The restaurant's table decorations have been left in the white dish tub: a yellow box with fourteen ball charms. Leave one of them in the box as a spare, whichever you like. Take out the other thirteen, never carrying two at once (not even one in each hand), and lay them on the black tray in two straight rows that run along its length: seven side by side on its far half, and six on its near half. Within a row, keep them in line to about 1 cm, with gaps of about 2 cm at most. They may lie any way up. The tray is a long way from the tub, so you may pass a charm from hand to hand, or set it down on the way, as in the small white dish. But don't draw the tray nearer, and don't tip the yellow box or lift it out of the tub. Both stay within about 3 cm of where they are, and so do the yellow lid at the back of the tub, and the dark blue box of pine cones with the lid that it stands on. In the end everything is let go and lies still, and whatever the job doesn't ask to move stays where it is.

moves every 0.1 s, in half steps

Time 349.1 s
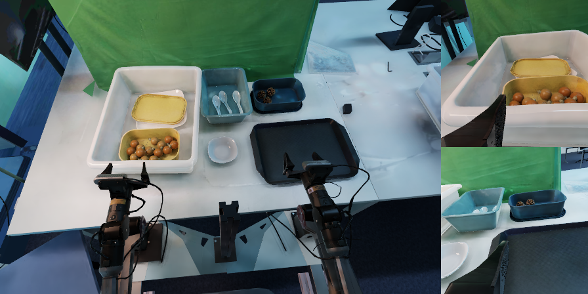C560 R568682346488518598599513510100 L422679334491516598599508508100

R502498502492502503500 L505494503493502497500
R505498505487506506500 L511490506487506494500
R510494510472512513500 L524476518472512489490
R517490517461518521500 L535468526460516483490
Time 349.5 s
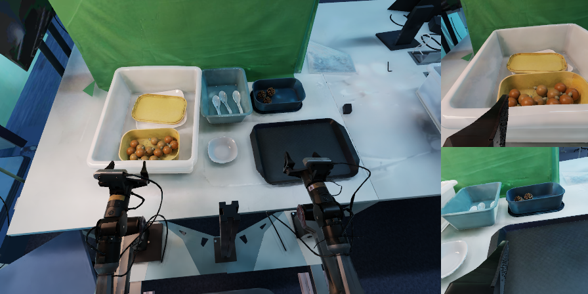C560 R569682347490527596598517506100 L424677335495526596600506503093

R523490524450526527491 L548464542445518480487
R524494532443532533491 L558466552435520479491
R527500538439536536491 L571476564430518482486
R528504540439540536495 L578484571426516485490
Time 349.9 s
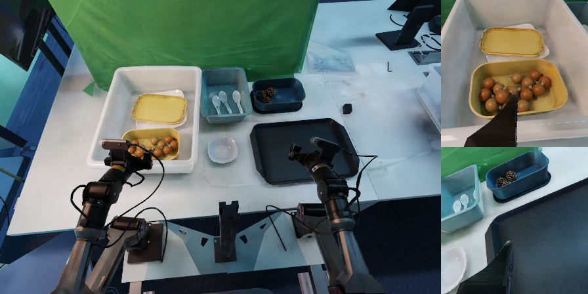C560 R573681353498554584592533481089 L434670344511559580599494491074

R532512543439542534493 L583502576424512494486
R537516544440544529495 L591516577425512500490
R541524545442546527494 L596532566429510503489
R539530546442548527500 L590540557436508506493
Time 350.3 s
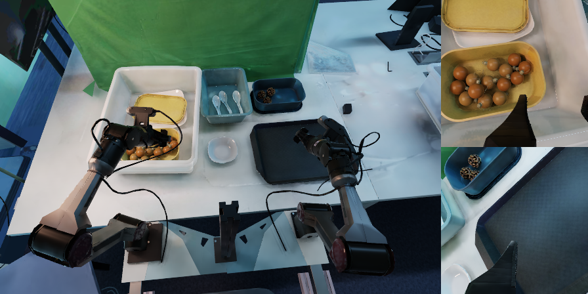C560 R578683360503577564580537452081 L446671355515584552599490488059

R543538545442550527493 L570538538452504507494
R544542543443550523495 L553530523467502506500
R548550538443552521493 L532516508482502503500
R547556536443554521495 L517508503490500502500
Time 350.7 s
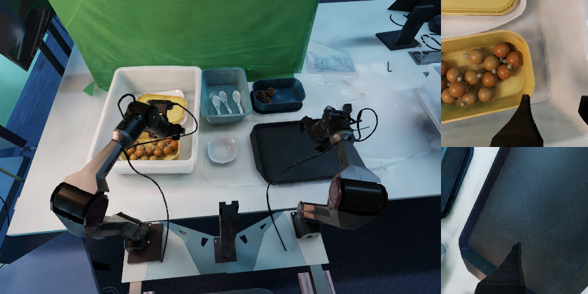C560 R586692369504595529553523418072 L456677361512594531599491488054

R546556528448550518495 L508502501
R545556522452546515500 L506500501
R533544512463534511500 L506502501
R525532505471526507500 L506502501
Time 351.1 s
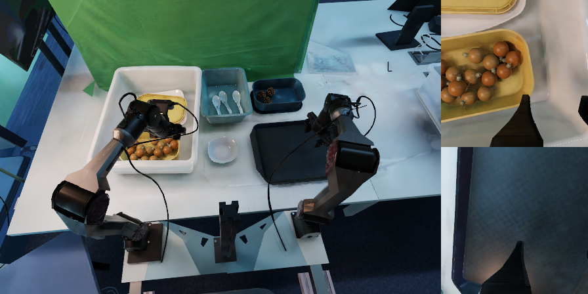C560 R592700374501600507532507406068 L456677361512595530599491488054

R514518499483516505500 L504502501
R508508499491508504500
R506502497494504501500
R504500497
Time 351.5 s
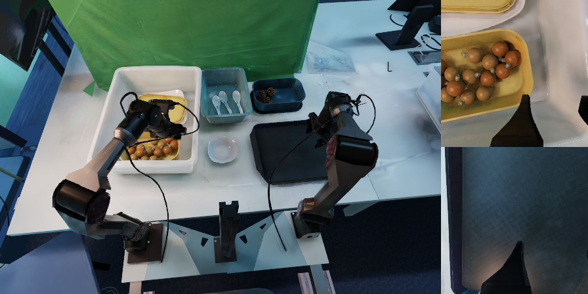C560 R594703374500600501527501404068 L457677361512595530599491488054

R504502497
R503502495
R501502496
hold
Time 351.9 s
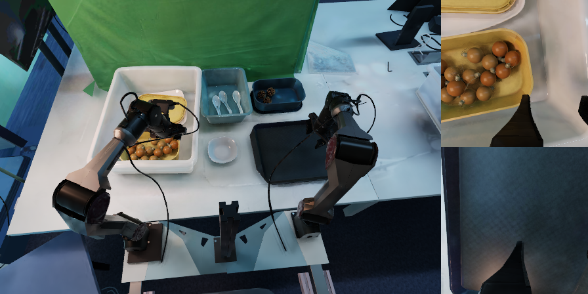C560 R594703374500600500526500404068 L457677361512595529599491488054

hold
hold
hold
L482506501498502500500
L464514503496504503500
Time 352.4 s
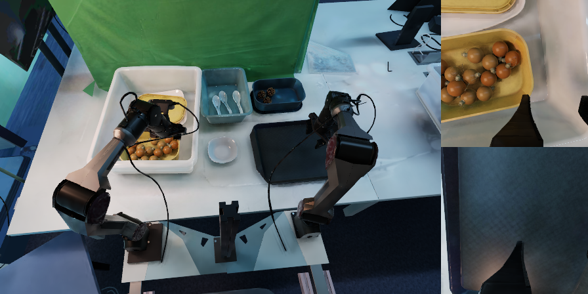C560 R594703374500600500526500403068 L457677361512595529599491488054

L421532504491508506500
L391548504485512509500
L370564502482514511500
L366574500480516512500
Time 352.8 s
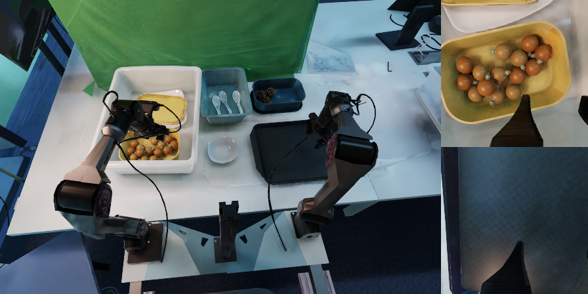C560 R594703374500600500526500403068 L438684363508597522599495484054

L374584499480518512500
L382590501482518511500
L413576504487514506500
L438562503494508503500
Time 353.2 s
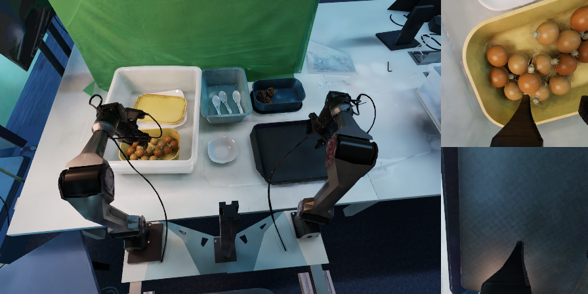C560 R594703374500600500526500403068 L420697363505599511597498477054

L464536503
L484518501
L494508499
L496506499
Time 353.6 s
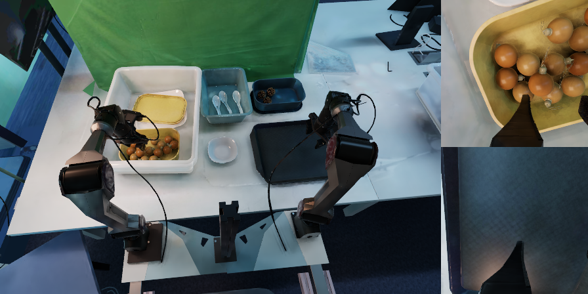C560 R594703374500600500526500403068 L418699364505599511597498476054

L498506498
L498506498
L498506498
L498504498
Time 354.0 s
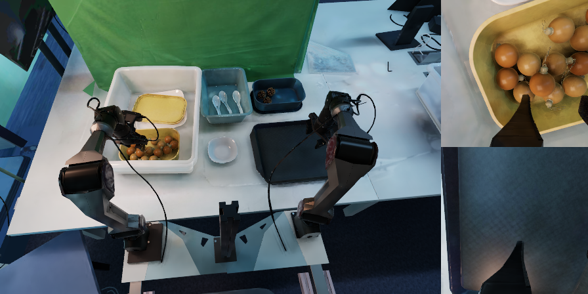C560 R594703374500600500526500403068 L417700363505599511597498476054

hold
hold
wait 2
L496516503
L495534505
